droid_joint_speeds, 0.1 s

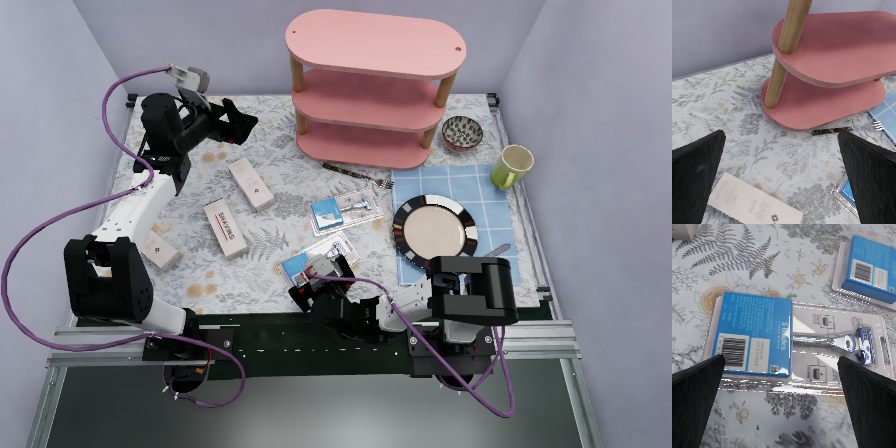R joints 86 93 25 38 53 16, 152 12 48, 84 46 -30, 52 -84 15, 91. L joints -4 85 64 12 30 -9, 452 183 269, 82 -56 -13, -52 -82 23, 91. Camera -186 -13 970, 46 -3 -89, -2 -100 2

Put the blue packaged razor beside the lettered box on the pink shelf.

[0.10, 0.27, 0.08, 0.32, 0.07, -0.12, 0.01, 0.00, 0.00, 0.00, 0.00, 0.00, 0.00, 0.00]
